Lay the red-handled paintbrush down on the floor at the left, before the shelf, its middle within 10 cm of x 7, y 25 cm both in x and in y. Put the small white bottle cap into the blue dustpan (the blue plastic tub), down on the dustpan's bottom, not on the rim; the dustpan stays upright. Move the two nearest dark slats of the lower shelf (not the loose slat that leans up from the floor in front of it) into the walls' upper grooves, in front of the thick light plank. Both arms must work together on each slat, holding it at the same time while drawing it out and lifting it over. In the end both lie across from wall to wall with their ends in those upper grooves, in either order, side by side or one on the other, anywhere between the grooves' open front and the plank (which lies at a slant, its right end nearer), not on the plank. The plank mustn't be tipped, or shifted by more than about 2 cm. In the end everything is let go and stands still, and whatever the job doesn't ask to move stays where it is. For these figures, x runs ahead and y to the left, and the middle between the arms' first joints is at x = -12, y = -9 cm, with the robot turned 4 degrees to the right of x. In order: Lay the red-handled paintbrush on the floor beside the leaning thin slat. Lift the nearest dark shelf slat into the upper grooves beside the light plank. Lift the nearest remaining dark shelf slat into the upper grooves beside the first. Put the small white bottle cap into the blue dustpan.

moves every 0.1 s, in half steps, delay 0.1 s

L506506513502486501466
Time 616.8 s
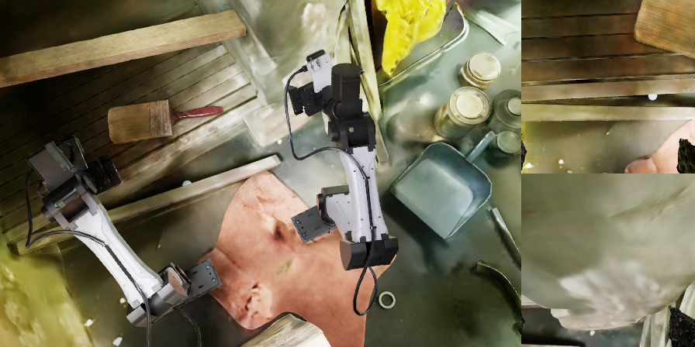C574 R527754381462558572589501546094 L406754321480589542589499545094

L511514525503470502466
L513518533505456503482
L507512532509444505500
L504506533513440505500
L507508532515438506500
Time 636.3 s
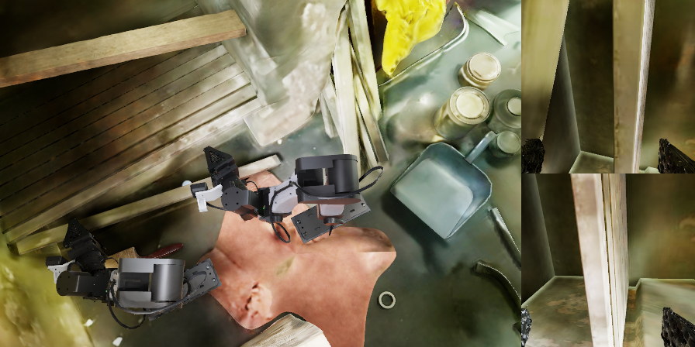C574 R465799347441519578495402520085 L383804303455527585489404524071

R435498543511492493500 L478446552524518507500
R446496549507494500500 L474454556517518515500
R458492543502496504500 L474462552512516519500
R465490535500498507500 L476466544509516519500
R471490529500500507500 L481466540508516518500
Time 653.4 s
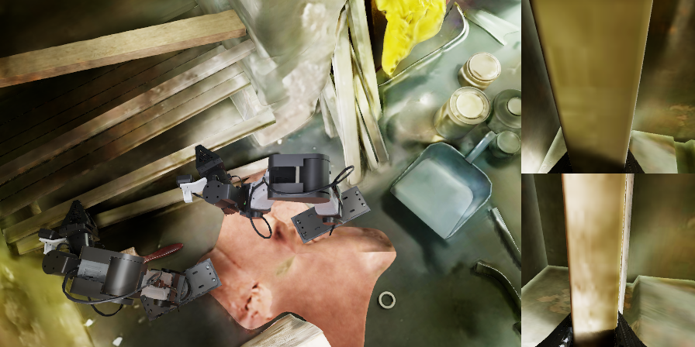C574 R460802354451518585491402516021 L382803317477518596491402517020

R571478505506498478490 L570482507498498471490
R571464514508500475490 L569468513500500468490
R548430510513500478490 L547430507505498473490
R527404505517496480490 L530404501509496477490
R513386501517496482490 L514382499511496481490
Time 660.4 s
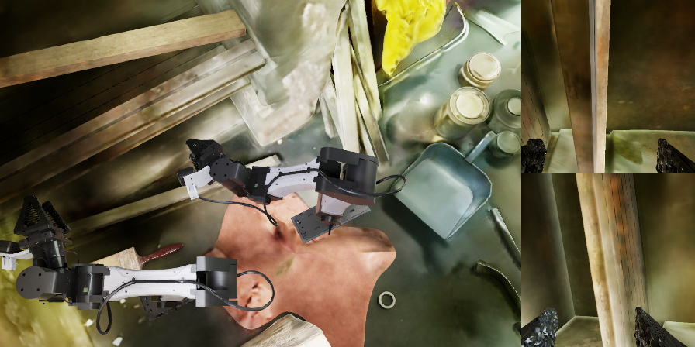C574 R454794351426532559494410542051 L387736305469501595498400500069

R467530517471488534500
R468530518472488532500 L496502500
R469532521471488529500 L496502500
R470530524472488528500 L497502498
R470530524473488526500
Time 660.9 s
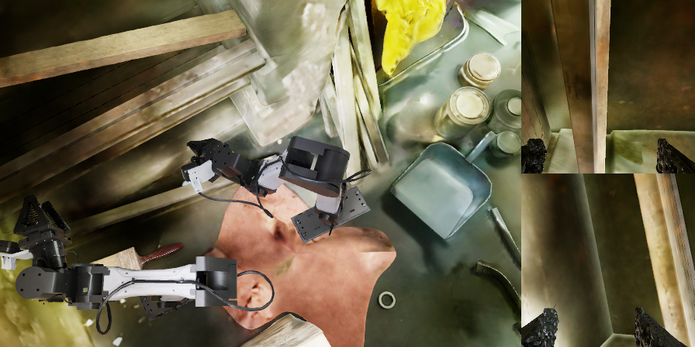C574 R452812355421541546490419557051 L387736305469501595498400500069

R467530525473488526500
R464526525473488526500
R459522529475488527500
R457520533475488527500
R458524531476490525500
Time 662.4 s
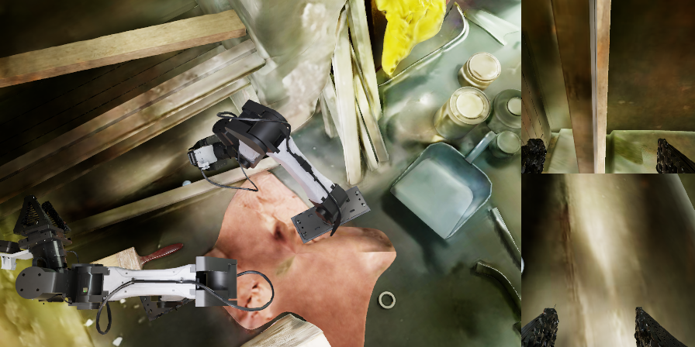C574 R447857364417556498470459586051 L387736305469501595498400500069

R491554488456496484500
R497546482458496480500
R498540480458496477500
R501532479459498478500
R503528479460496477500
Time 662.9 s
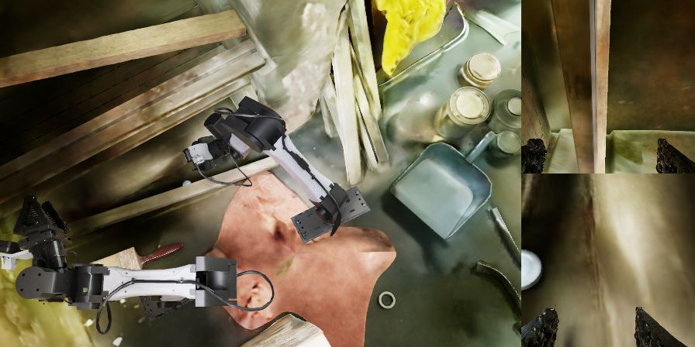C574 R444864362423561481461480590051 L387736305469501595498400500069

R508526475462496478500
R509524473465494477500
R510520471470488480500
R510516471472484484500
R511514469478478490500
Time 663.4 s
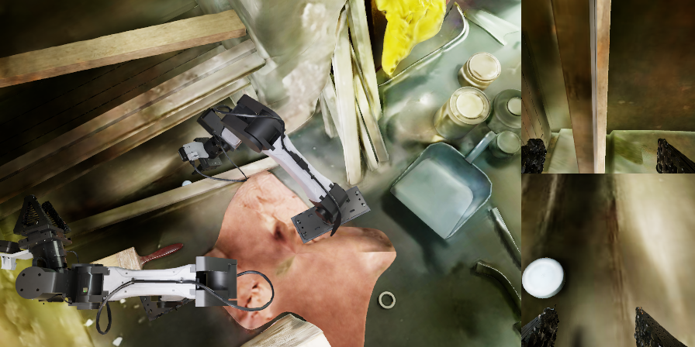C574 R443865358432564465454499589051 L387736305469501595498400500069

R513512466481474493500
R512512472484480495500
R510510476487478502500
R507506476489474507500
R501508487492476509500
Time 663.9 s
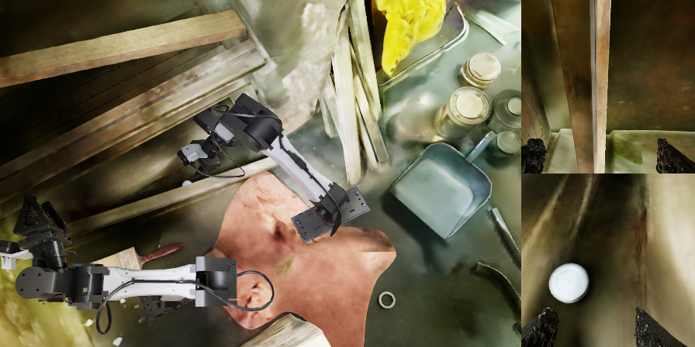C574 R444865354438562451440504580051 L387736305469501595498400500069

R498510496496482511500
R498512499495488509500
R501514498494494503500
R501512498494498499500
R503510499492500498500
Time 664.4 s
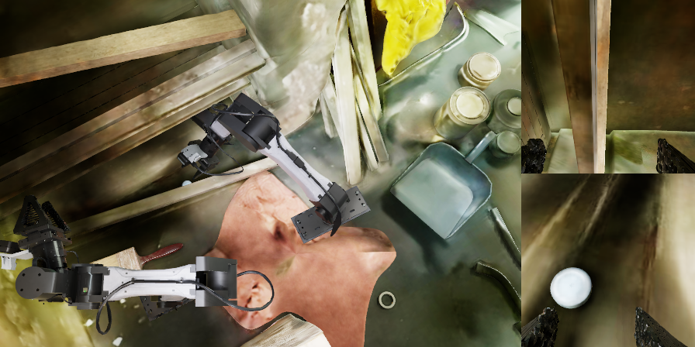C574 R443865353440558445431498573051 L387736305469501595498400500069

R502508501493502496500
R501508503493502496500
R502510501493504496500
R502510501493504496500
R503508499495504497500
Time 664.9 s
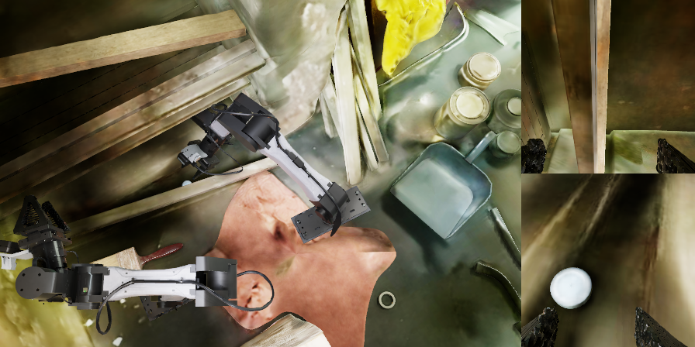C574 R443866353440557444431498572051 L387736305469501595498400500070

hold
hold
R496498502
R496498502
R498498503
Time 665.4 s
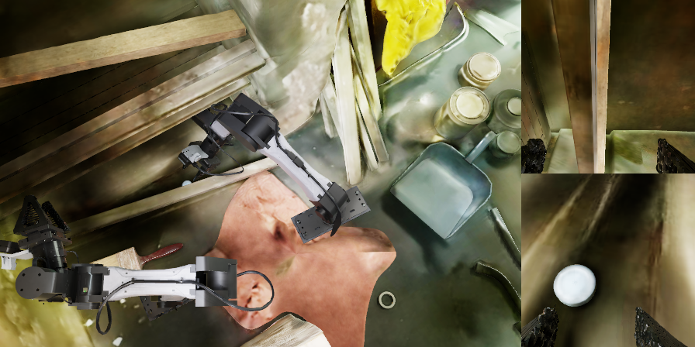C574 R443867353440557443432501573051 L387736305469501595498400500070

R498498503
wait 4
R507496488495490504495
R517492475487482506495
R524488468480476511500
R533490459475472511500
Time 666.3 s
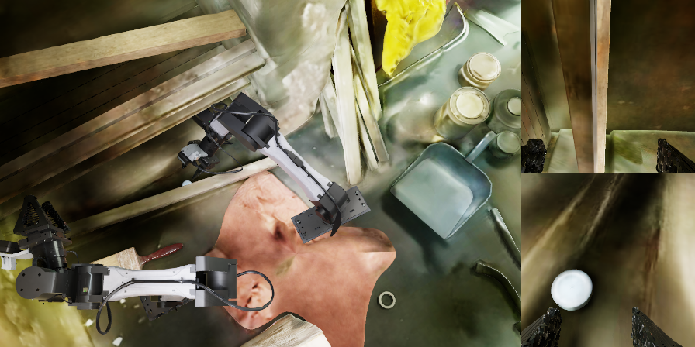C574 R442865353440554440429500571047 L387736305469501595498400500070

R538498455476474509500
R537502457477476507500
R531508463482480503500
R523512472488484500500
R517512480493486496500
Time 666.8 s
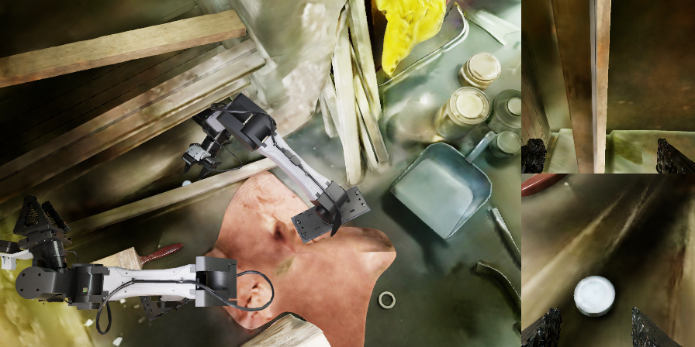C574 R445867350445543428421500561047 L387736305469501595498400500070

R510512483498490492500
R501514482501490491500
R500518477503490490500
R498522471503490490500
R502524462502488489500
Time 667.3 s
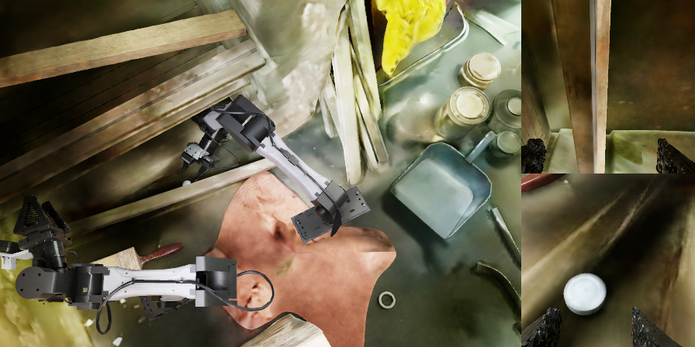C574 R443867351446543427419498558047 L387736305469501595498400500070

R501524459502488489500
R504522465502490489500
R504518470502492489500
R503518472502494489500
R501518470502494489500
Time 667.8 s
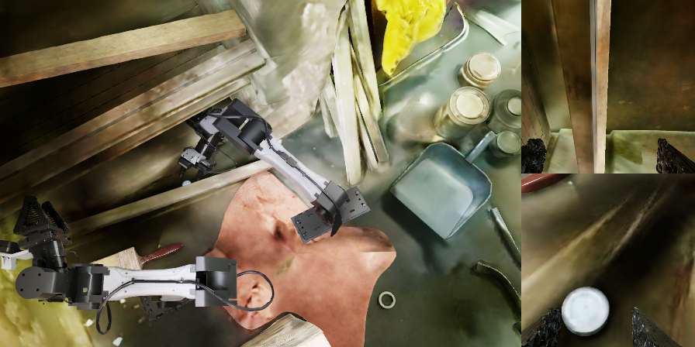C574 R441868348449543425417497555047 L387736305469501595498400500070

R497520470502494489500
R502520473502494489500
R503518479503496490500
R507518483503496490500
R509518484503496490500
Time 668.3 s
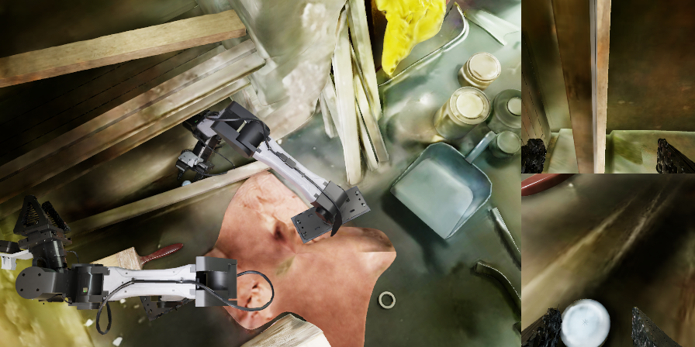C574 R439869346450543425416498555047 L387736305469501595498400500070

R510516483503496490500
R510516483503496490500
R511516486501496491500
R512512488501496491500
R511510493500498493500
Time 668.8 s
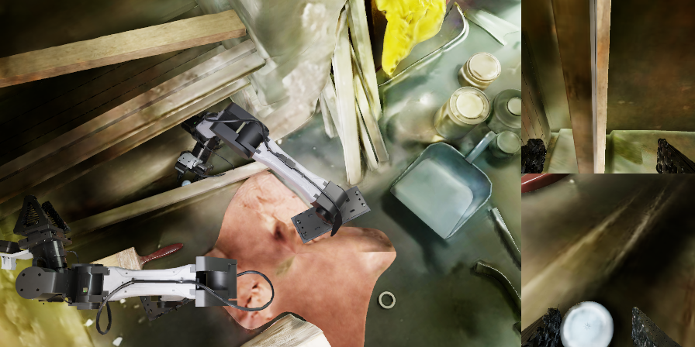C574 R439870345452545425415498553047 L387736305469501595498400500070

R510506494
R506502497
R505500496
R504500498
hold
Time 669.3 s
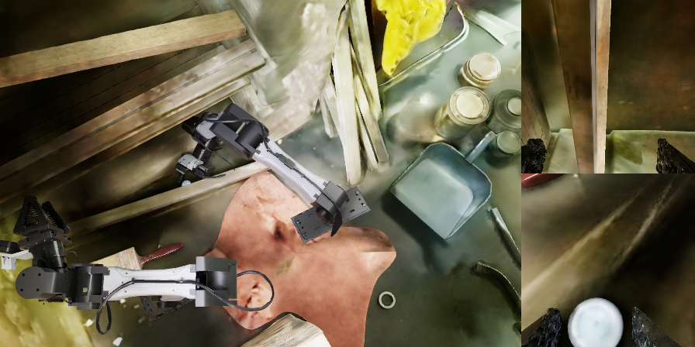C574 R440871344453546425415501553047 L387737305469501595498400500070

hold
hold
hold
R497500498501500503460
R494500494501500503460
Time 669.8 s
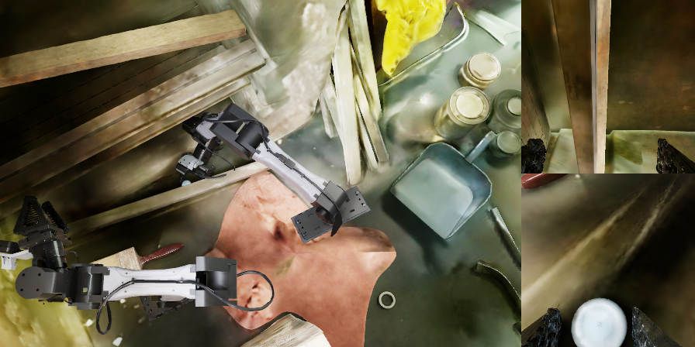C574 R441871344454546424415502553039 L387737305469501595498400500070

R494500494501500503470
R496500495501500503470
R480492514501508510470
R466486534502518517490
R457474558506528525490
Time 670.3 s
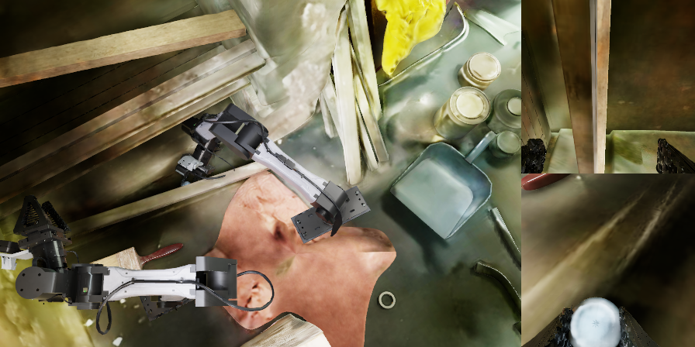C574 R440871343453545424415502553031 L387737305469501595498400500070

R451464580514534527490
R446452603530540524490
R438442626541546524490
R433434633550548525490
R434434612546538525490
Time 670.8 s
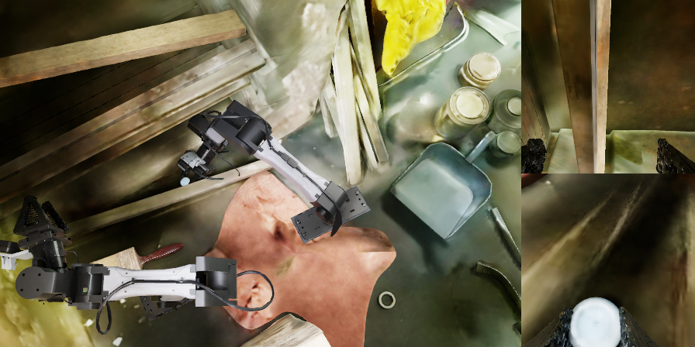C574 R439871348439543434426497567031 L387737305469501595498400500070

R432428604545538526490
R439422599545540526490
R447418601548544526490
R459416606551548523490
R465414607553550520490
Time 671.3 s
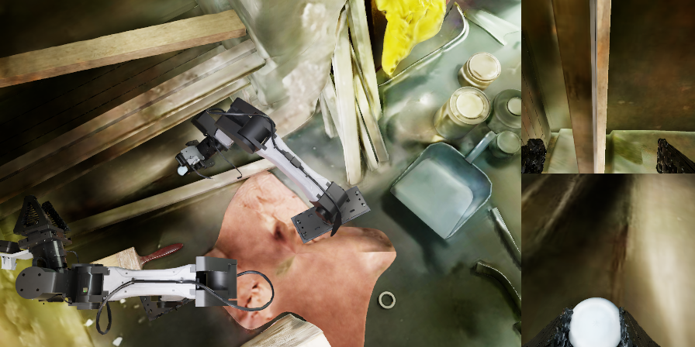C574 R436870357427552456440482578031 L387737305469501595498400500070

R487422604550550513490
R504428604549550508490
R524434593545548499490
R539438583540548491490
R546428571535548488490
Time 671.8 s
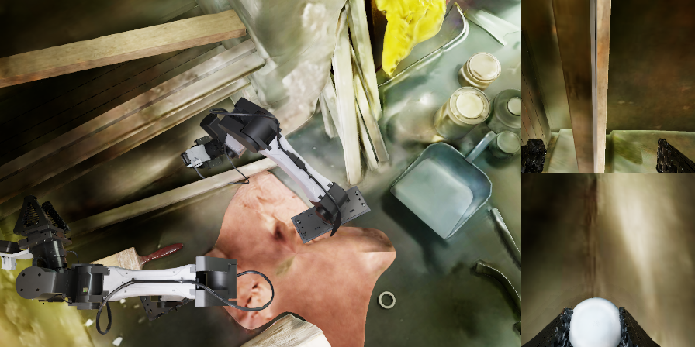C574 R443870364426565484456471585031 L387737305469501595498400500070

R548414561531548490490
R542398550525548496490
R532386544521548503490
R526382539516550509490
R523384528512550512490
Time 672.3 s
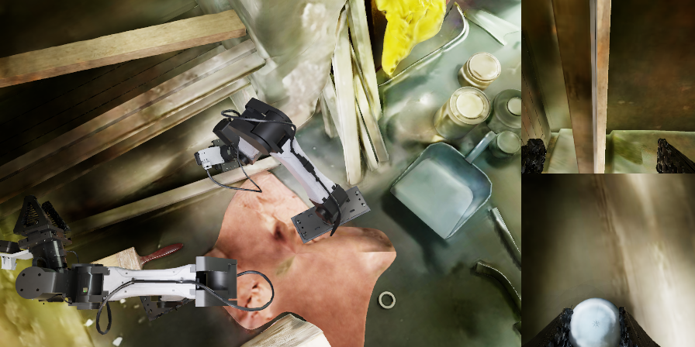C574 R460865365438578505471472592031 L387737305469501595498400500070

R524386519506550513490
R523388516505550515490
R527390514503548518490
R532394509502546517490
R534400506503542518490
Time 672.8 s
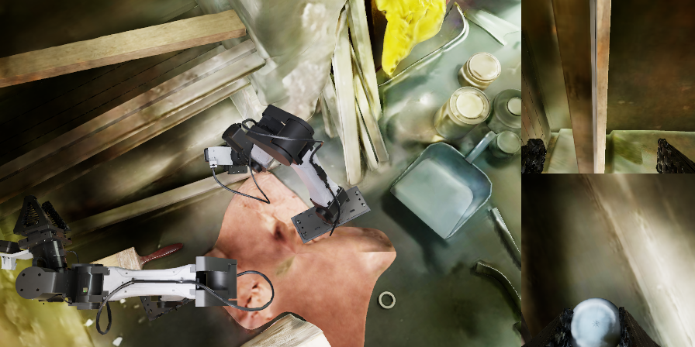C574 R471852361443581516493476597031 L387737305469501595498400500070

R532402505504536521490
R514422511507526520490
R498440520510520518490
R484454528511514516490
R482456527511512516490
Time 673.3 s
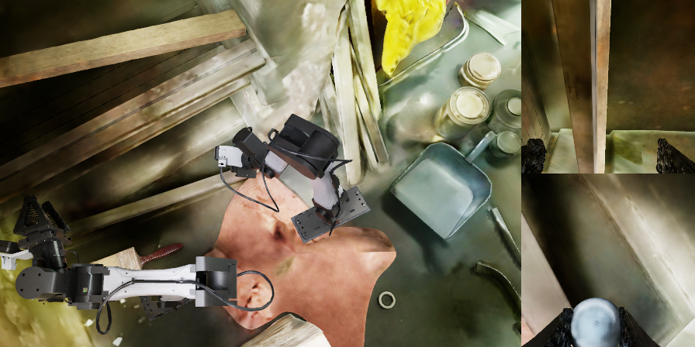C574 R478844357445581521507479598031 L387737305469501595498400500070

R481454528513510517490
R479454527513510517490
R479456527513508517490
R480464523512504514490
R484476516510502511490
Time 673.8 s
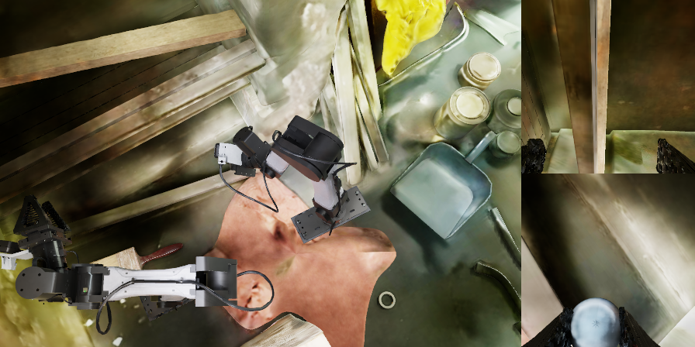C574 R477841359443578525511477597031 L387737305469501595498400500070

R490486508506500506490
R495492504
R497496501
hold
hold
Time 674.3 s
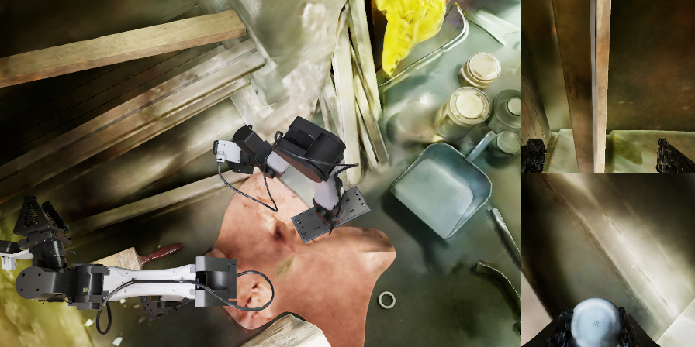C574 R476838361440575528513475596031 L387737305469501595498400500070

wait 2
R527504490492506493490
R555508481485514486490
R581512473478522478490
R596522471474526473490
R607530468471528467490
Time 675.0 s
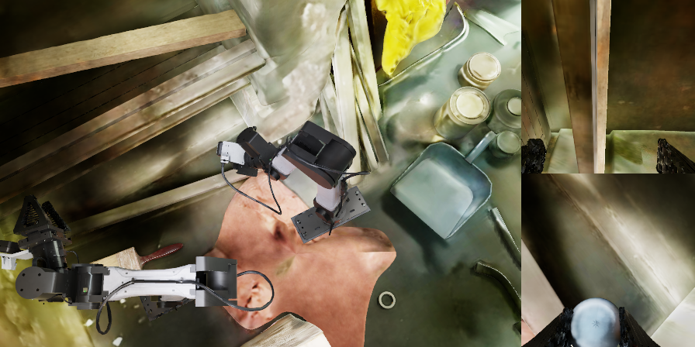C574 R480836358443577528516477596031 L387737305469501595498400500070

R614536465469528466490
R615528463471528467490
R616522461473528468490
R617516460473526470490
R618514458473526470490
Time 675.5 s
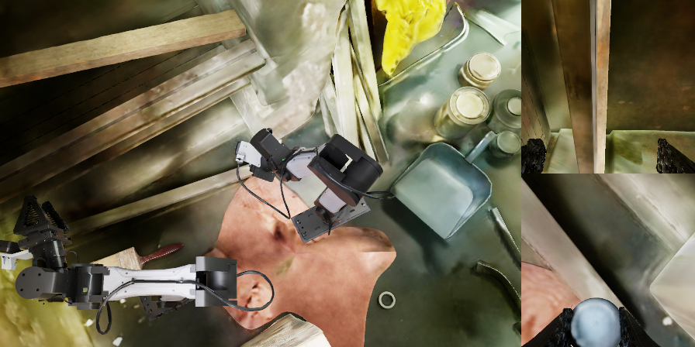C574 R497836354457586526529485595031 L387737305469501595498400500070

R620516457471526471490
R620518457469526470490
R622516463469528470490
R620514462468528472490
R616508469469530475490
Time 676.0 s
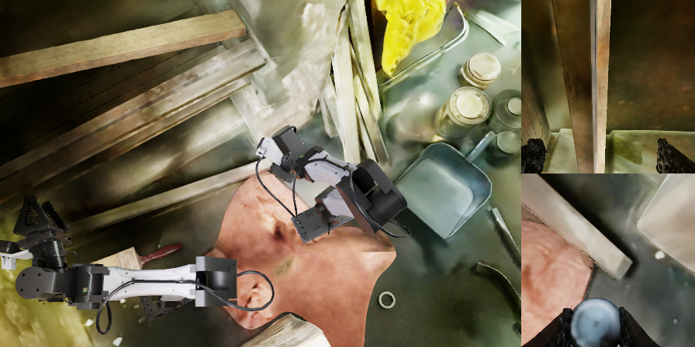C574 R515835354470592526547490588031 L387737305469501595498400500070

R610504472468530479490
R603498479472530484490
R592486489478530487490
R583476500487528490490
R579474507492528493490
